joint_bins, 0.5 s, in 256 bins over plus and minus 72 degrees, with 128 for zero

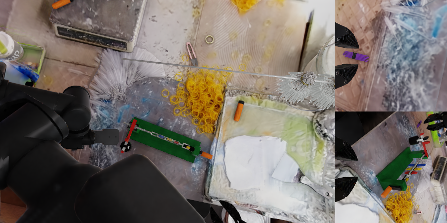R joints 29 -58 27 -91 -9 -28 31, 152 -194 110, 17 80 -57, 98 -21 0, 29. L joints 17 58 -43 -123 75 77 58, 8 331 72, -9 30 -95, -75 -65 -13, 29. Camera 144 18 1229, 12 11 -99, 67 -74 0

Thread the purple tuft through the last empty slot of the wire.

128 128 128 128 128 128 128 72 103 126 99 139 111 134 100 73
